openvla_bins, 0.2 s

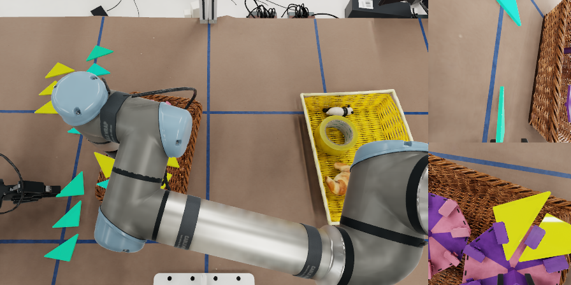R -191 42 680, -1 35 94, 15 93 -35, 27. L -440 135 758, 77 7 64, 61 -39 -69, 30. Camera 812, 1 -35 -94

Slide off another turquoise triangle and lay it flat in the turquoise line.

128 128 128 128 122 111 1 149 122 105 128 138 138 87
